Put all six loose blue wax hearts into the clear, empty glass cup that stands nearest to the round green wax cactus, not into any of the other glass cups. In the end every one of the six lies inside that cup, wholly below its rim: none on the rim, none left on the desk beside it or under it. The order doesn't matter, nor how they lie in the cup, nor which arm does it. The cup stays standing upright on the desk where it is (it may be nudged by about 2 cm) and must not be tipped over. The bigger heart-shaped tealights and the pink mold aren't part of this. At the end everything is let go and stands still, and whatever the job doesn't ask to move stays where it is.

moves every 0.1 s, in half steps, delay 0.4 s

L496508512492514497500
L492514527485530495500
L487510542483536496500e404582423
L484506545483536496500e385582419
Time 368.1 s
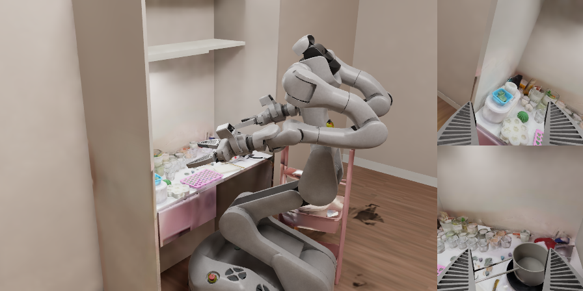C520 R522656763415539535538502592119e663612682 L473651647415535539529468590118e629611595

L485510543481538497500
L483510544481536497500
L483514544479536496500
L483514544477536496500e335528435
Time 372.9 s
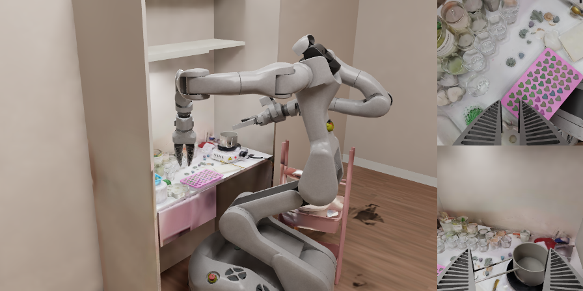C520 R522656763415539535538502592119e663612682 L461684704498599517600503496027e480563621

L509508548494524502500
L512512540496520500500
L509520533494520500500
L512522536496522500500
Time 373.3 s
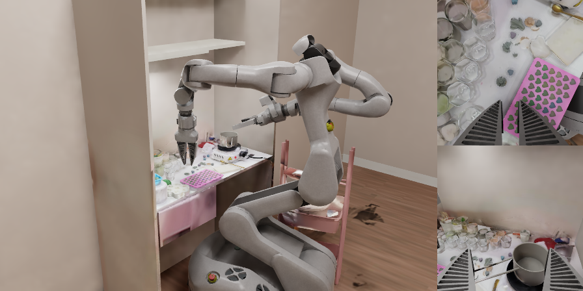C520 R522656763415539535538502592119e663612682 L464688715501599512597502475026e483559639

L512516525497514499500
L509518518498506501500
L507520512
L506522509
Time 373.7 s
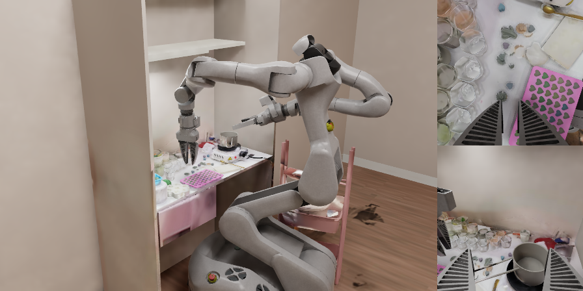C520 R522656763415539535538502592119e663612682 L466691724503600507591500458026e489560653

L503518507
L503516507
L502514506e499516503
L502514506e498516501
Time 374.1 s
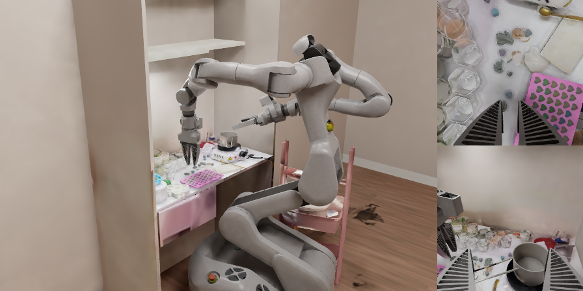C520 R522656763415539535538502592119e663612682 L467694727503600506589500454026e491563658

L506514504
L503510501
L503504501
hold
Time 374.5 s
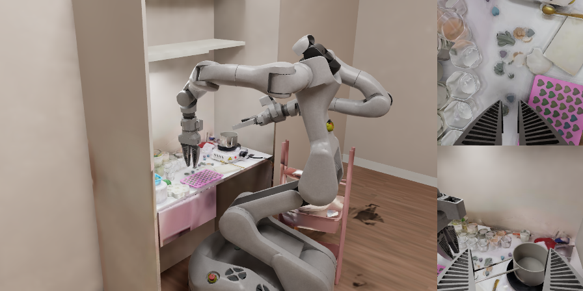C520 R522656763415539535538502592119e663612682 L467697729503600506589500453026e492565659

hold
hold
L503510501
L501516502
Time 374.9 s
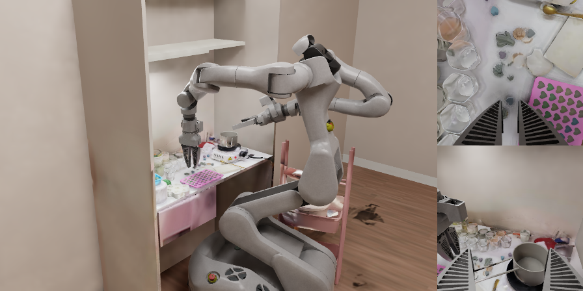C520 R522656763415539535538502592119e663612682 L468698729503600506589500454026e492567660

L501518502
L501516502
L502512504
L499512503
L499514503
L500512500
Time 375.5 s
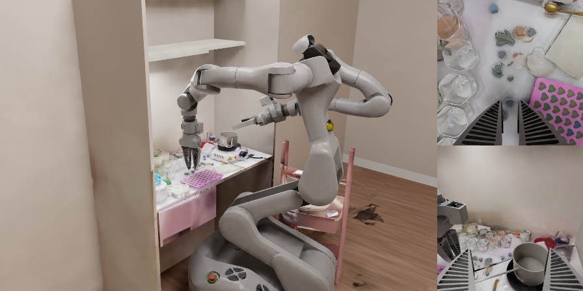C520 R522656763415539535538502592119e663612682 L468700729503600505589500454026e493568660

L500510500
L500508500
L498506501
hold
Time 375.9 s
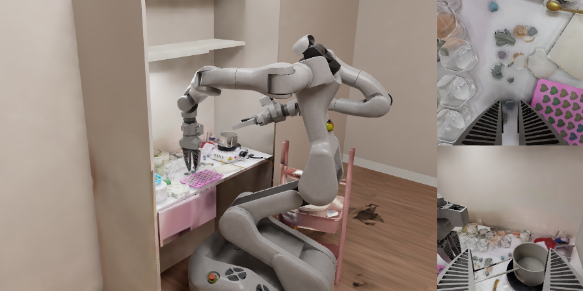C520 R522656763415539535538502592119e663612682 L468703729503600505589500454026e493570661

hold
hold
hold
hold
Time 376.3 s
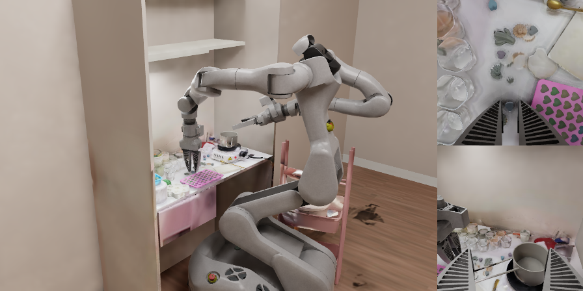C520 R522656763415539535538502592119e663612682 L468704729503600505589500454026e493571661

hold
L500502500500500500481
L500502500500500500481
L500502500500500500493
hold
L497486499
L497470497
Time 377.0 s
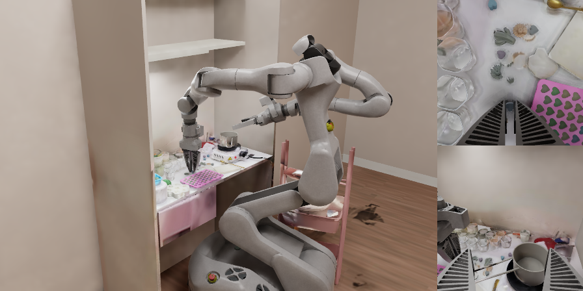C520 R522656763415539535538502592119e663612682 L468704729503600505589500454011e493571661

L487456490
L481450484
L464452476
L452456468
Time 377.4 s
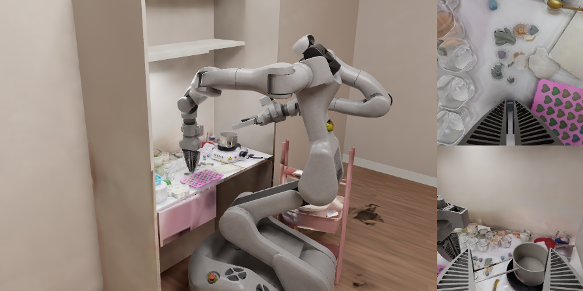C520 R522656763415539535538502592119e663612682 L468703729503600505589500454009e493570661

L464472476
L460480475
L453484469
L445484466e485500474
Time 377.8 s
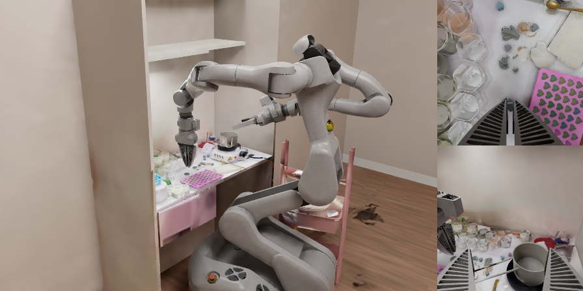C520 R522656763415539535538502592119e663612682 L462695726503600505589500454009e491565658

L466488481e490502480
L479496485
L477498486
L474498483
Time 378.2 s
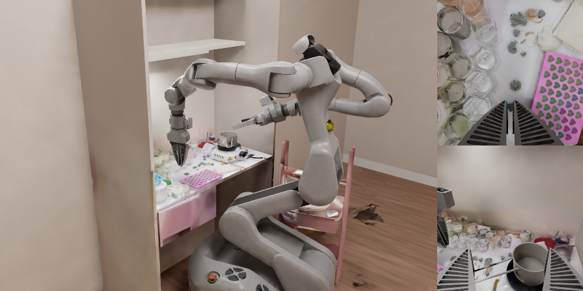C520 R522656763415539535538502592119e663612682 L453691720503600505588500453009e489562654

L479500485
L484500487
L490500491
L493504494
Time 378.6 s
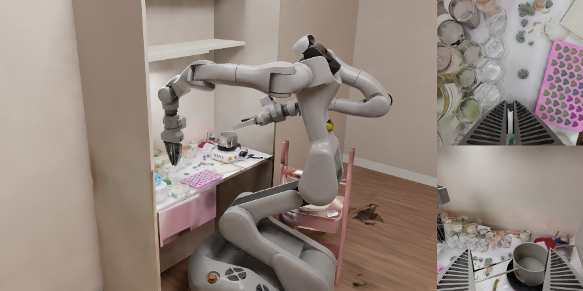C520 R522656763415539535538502592119e663612682 L448690717503600505589500454009e488563651

L496508495
L498512494
L498512496
L498512496
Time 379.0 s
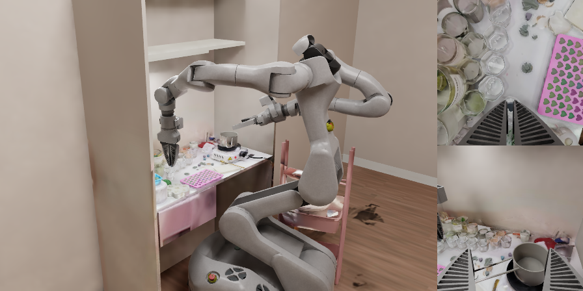C520 R522656763415539535538502592119e663612682 L445690715503600506589500454009e487564651

L499508498
L500504500
hold
hold
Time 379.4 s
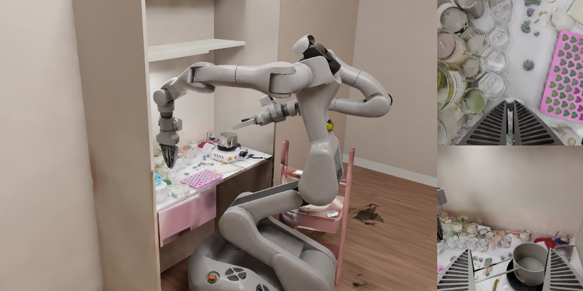C520 R522656763415539535538502592119e663612682 L444692714503600505589500454009e487565651

hold
L502500499500500500517
L500500500500500500517
L510492509502500499512
